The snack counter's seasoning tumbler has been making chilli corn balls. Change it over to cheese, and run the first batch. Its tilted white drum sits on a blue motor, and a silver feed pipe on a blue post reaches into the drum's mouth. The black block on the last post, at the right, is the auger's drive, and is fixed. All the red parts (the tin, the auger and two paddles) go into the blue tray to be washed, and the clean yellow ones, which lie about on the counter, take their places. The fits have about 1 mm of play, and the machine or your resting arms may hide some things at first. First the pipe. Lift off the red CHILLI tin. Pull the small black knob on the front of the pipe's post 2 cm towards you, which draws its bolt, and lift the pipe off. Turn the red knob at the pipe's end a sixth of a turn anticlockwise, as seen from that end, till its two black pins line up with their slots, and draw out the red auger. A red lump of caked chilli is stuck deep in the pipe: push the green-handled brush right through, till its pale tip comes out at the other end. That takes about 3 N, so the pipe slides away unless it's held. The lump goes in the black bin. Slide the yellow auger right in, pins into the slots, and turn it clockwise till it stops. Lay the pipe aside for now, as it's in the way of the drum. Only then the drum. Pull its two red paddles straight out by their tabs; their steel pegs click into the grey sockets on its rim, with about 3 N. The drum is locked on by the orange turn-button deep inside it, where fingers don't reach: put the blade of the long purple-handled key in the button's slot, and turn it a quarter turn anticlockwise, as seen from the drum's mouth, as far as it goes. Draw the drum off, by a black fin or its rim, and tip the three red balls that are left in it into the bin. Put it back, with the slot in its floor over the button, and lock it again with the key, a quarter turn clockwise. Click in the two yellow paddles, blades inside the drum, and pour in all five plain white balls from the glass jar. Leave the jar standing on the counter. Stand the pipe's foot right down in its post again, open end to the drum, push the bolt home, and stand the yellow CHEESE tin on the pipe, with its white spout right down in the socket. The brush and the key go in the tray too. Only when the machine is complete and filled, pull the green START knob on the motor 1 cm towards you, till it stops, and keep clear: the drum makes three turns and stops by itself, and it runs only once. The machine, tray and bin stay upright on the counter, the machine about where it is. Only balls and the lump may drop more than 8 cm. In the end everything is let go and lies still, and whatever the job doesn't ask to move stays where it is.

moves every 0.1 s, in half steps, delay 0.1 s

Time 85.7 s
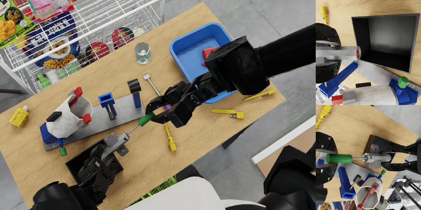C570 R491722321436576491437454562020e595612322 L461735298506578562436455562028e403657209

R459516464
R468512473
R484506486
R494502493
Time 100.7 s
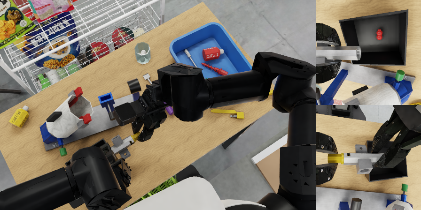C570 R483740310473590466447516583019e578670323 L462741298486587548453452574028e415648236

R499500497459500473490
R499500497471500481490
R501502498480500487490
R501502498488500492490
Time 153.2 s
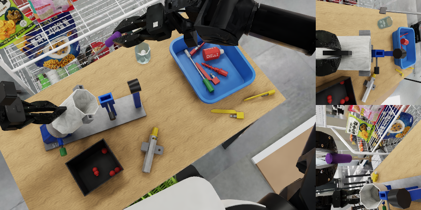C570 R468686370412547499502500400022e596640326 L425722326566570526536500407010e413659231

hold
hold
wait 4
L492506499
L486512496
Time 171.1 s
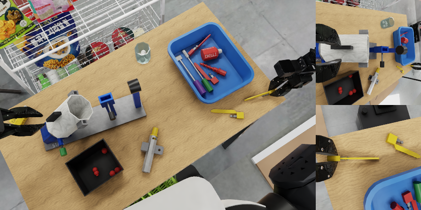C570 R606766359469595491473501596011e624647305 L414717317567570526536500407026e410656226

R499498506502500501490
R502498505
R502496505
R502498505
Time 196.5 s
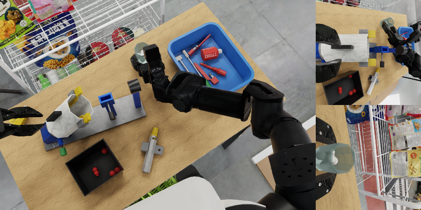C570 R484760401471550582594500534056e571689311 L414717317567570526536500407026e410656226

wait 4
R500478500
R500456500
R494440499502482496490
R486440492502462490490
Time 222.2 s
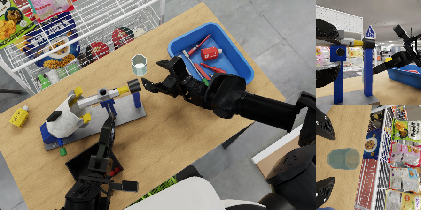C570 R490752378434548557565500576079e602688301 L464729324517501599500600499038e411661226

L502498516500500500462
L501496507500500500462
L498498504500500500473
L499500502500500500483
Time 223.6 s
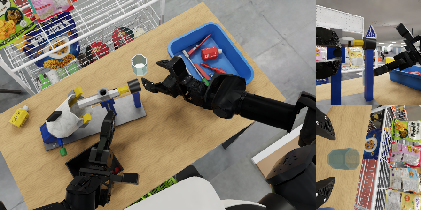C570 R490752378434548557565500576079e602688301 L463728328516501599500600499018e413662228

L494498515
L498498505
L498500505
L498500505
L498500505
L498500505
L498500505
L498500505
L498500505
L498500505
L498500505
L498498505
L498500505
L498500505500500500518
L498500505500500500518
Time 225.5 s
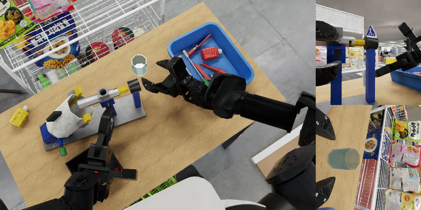C570 R490752378434548557565500576079e602688301 L463728331516500599500600500034e413662229

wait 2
L495500478
L490500454
L475498428491494496524
L462492413485492494524
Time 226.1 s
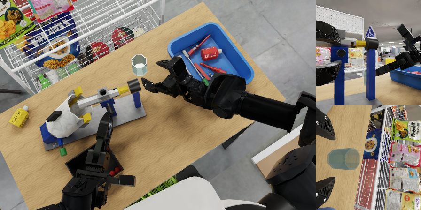C570 R490752378434548557565500576079e602688301 L460728322515502599501600497040e409658223

L428486416479488488518
L397486421472484483506
L374488449474480480500e460442373
L367498469473478477500e476460378
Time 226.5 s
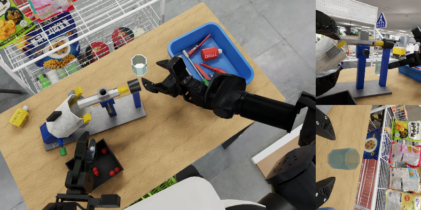C570 R490752378434548557565500576079e602688301 L445727308508518598511598481057e402649208

L360508490476474476500
L359514507476474476500
L361526522476472476500
L363528533476470476500
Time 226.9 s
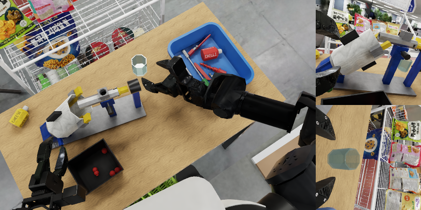C570 R490752378434548557565500576079e602688301 L418732305497538592534587465057e399643192

L375538541476472476500e501512522
L380542548476470474500e504522541
L390550552476468474500
L398552558477470477500
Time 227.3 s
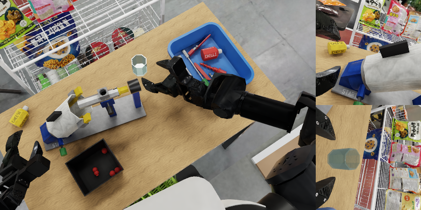C570 R490752378434548557565500576079e602688301 L389744314486560579561568460057e400646200

L424548552480474480500
L440544546484478482500
L466534533488486488500
L477522523492488492500
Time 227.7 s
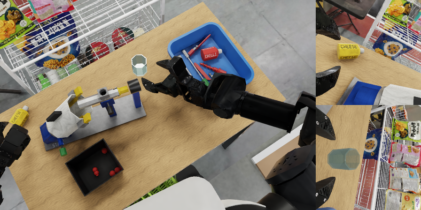C570 R490752378434548557565500576079e602688301 L377752322483571569575555462057e403650212

L492512512495494496500e509518515
L498504505
hold
hold
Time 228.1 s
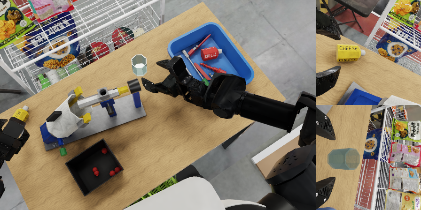C570 R490752378434548557565500576079e602688301 L375754325483573566577552463057e405653217

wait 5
L497512512
L492524523
L498534534
L497538536
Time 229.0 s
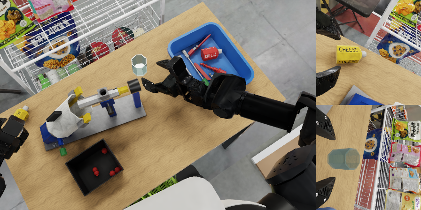C570 R490752378434548557565500576079e602688301 L373757327482573566577552463057e407656220

L498532530
L499526522
L501512513501502498460
L506504507501502498460
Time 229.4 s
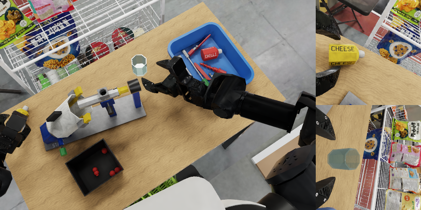C570 R490752378434548557565500576079e602688301 L372764332483573566577551463048e412663226

L503498503502500501460
L505498504502500501460
L505500502500500500460
L501498503500500500460
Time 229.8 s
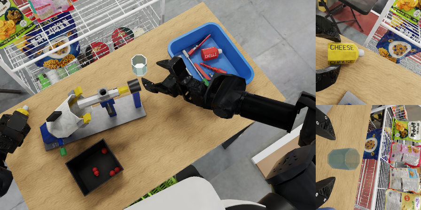C570 R490752378434548557565500576079e602688301 L372763332483573566577552463046e412663227

hold
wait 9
L500478500
L500456500
L508436501495508515490
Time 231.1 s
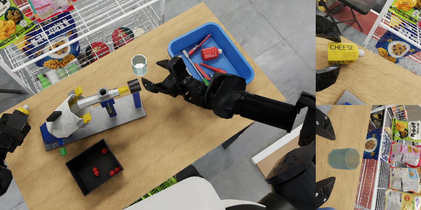C570 R490752378434548557565500576079e602688301 L373761333483573566577551463046e411660226

L520430500489516530490
L552416506486528542490
L568408504484534550490
L583400504484540552490e498412505
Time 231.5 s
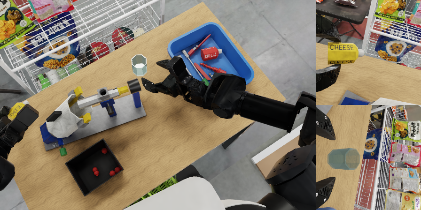C570 R490752378434548557565500576079e602688301 L379746333474573562557564449047e407645225

L587394506481542553490e510414513
L589390507482542551490
L589388507481542553490
L582392502480542555490
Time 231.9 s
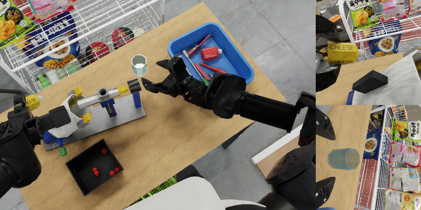C570 R490752378434548557565500576079e602688301 L396724333464570561512569429047e411626229

L583392504480542555490
L580394503478540554490
L583392504478540554490e581402519
L583394504479538552490e582412508
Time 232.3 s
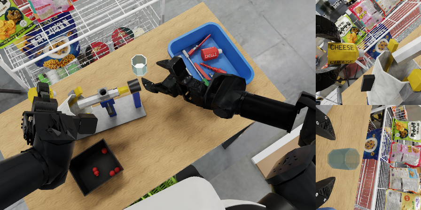C570 R490752378434548557565500576079e602688301 L416700334455564562460548422047e428602237

L592400506481536548490
L596412510482534545490
L598424511484530541490e571452499
L595454514488524532490e518496508
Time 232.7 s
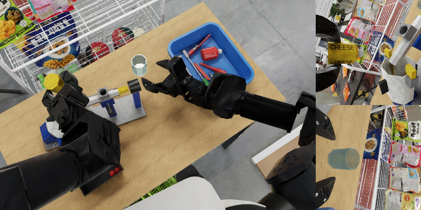C570 R490752378434548557565500576079e602688301 L433684335451558564434522429047e444589238

L594482515492520523490
L588522513490518517490
L584544518494516515490
L560568513496514509490e459600552
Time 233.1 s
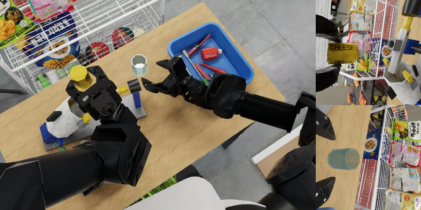C570 R490752378434548557565500576079e602688301 L450681338449553568422504438047e445593243

L543582511496512505490
L516568503
L504550500e479558517
L498524499e482534505
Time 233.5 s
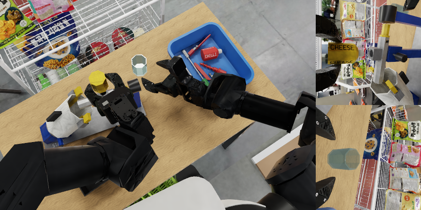C570 R490752378434548557565500576079e602688301 L458695340451552570418499443047e439609251

L498510499
hold
hold
hold
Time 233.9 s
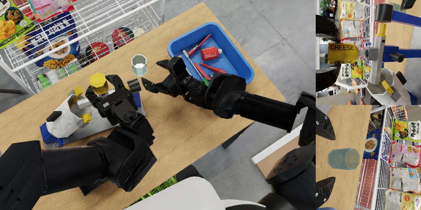C570 R490752378434548557565500576079e602688301 L458696340451553570418499443047e438613252

hold
L498510499
L498518499503500499490
L499524497e481540503
L501526498e475546502
L499528497
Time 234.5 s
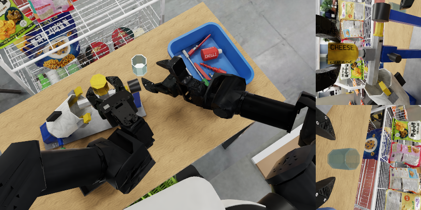C570 R490752378434548557565500576079e602688301 L457699340451552570418500443047e436617252

L503524499
L500514500e487524499
L500506500e488518497
hold
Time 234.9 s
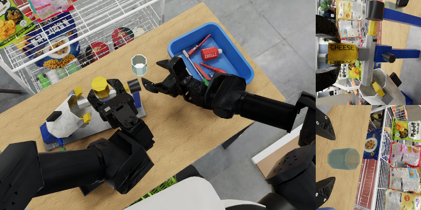C570 R490752378434548557565500576079e602688301 L457703340451552570418500443047e434622253

hold
hold
L501502498500500500520
L501500498500500500520
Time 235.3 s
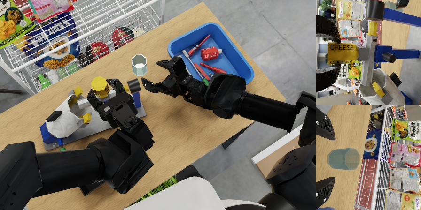C570 R490752378434548557565500576079e602688301 L457703340451552570418501443047e433623252

L501500498500502500518
L500502500500502500508
hold
hold
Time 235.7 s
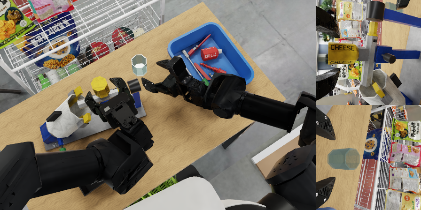C570 R490752378434548557565500576079e602688301 L457703340452552571418501443065e433623252

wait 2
L510490483
L521478468
L533466456499500497474
L536458448499502497474e475500482
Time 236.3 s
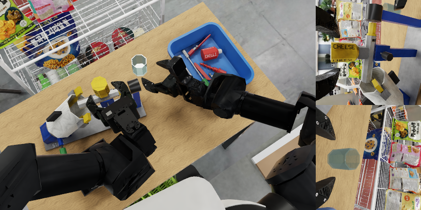C570 R490752378434548557565500576079e602688301 L460700335452552570418500443063e432621251

L518470453499506493480e451512467
L500490461498508486492
L475508458497508481500
L458520451497510477500
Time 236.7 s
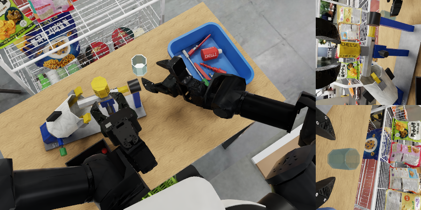C570 R490752378434548557565500576079e602688301 L461696325461557572415507448040e421622240

L435546440495512472500e398530374
L424564435495514467500
L417580430494512464500
L419584431494512464500
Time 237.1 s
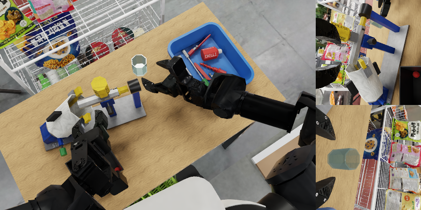C570 R490752378434548557565500576079e602688301 L450706316481564574413523457040e405627217

L417586435496512465500
L411586439496510465500
L410588441497508463500
L411586445497508463500e502534435
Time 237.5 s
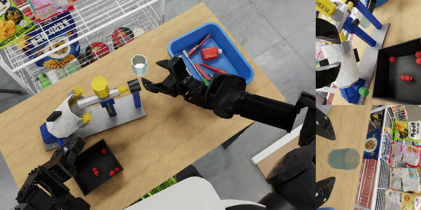C570 R490752378434548557565500576079e602688301 L434725301512567573419549468040e399634189

L416582452494510469500
L424576460495510472500
L443562475497508477500
L458556481497506483500
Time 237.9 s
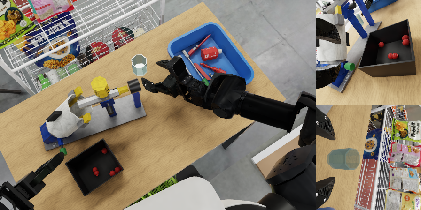C570 R490752378434548557565500576079e602688301 L421739294531564570428564473040e399638185

L479542497499506487500
L490534507500504491500
L499520506
L500506504
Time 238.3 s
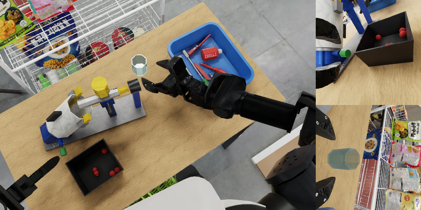C570 R490752378434548557565500576079e602688301 L417746293539561568433570475040e399641193

hold
L503496503
L503496503
L503498503
L503498503
L503498503
L503498503
L503498503
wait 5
L506508511
L510518522
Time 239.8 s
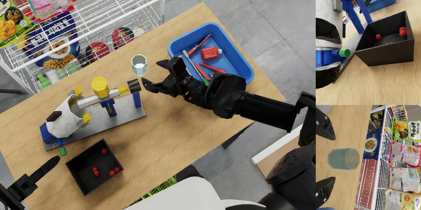C570 R490752378434548557565500576079e602688301 L417747294539561568434571475040e399642195

L514526528
L516530529
L514526524
L510520517
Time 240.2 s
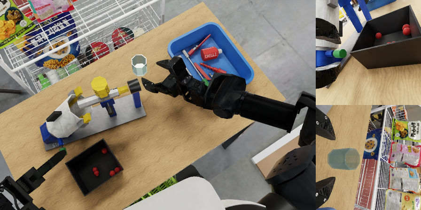C570 R490752378434548557565500576079e602688301 L421752299540561568434571475040e400645201

L503508508500500500460
L499502502500500500460
L496500500500498500471
L497498501500500500481
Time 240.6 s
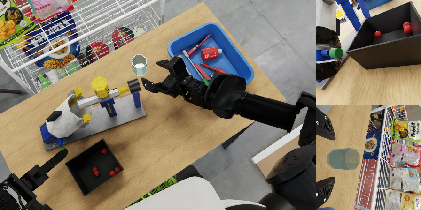C570 R490752378434548557565500576079e602688301 L422754301540562568433570475020e400646203

L497498501500500500481
L497498501500500500481
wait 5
L501498494
L503498484
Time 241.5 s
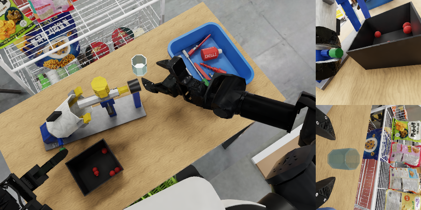C570 R490752378434548557565500576079e602688301 L422754300540562568434570475020e400646203

L504500482
L503500484
L502498490
L500498496
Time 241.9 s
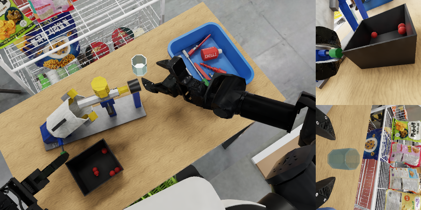C570 R490752378434548557565500576079e602688301 L423754297540562568434570475020e400646201

hold
hold
L499500497500500500518
L499500497500500500518
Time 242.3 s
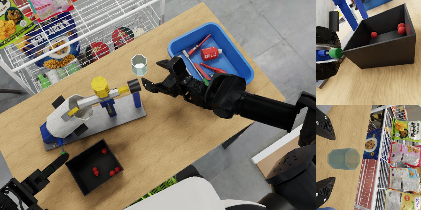C570 R490752378434548557565500576079e602688301 L423754297540562568433570475021e400646200

L499500497500500500515
L500502496500500500506
L500502496
L502504496
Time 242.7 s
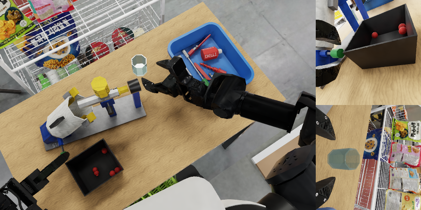C570 R490752378434548557565500576079e602688301 L423753297540561568433570475036e400646200

L502504496
L502504496
L493490482
L484476467
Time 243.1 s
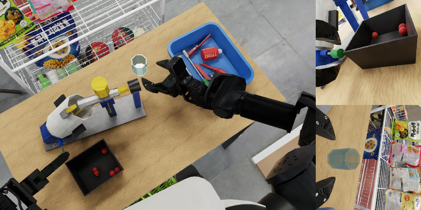C570 R490752378434548557565500576079e602688301 L422753296540561568433570476036e399645197

L475460454
L471452448
L474462460
L484474473
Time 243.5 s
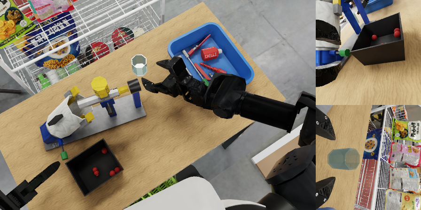C570 R490752378434548557565500576079e602688301 L416744287539562568433570475036e399641188

L496488485
L501496494
L504500500
L503502497
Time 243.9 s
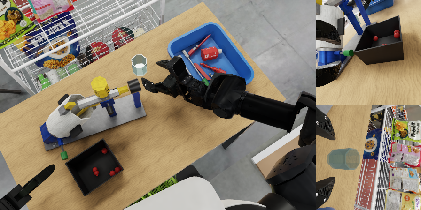C570 R490752378434548557565500576079e602688301 L415743286539561568433570475036e399640185

L502502496
L503502497
L503502499
hold
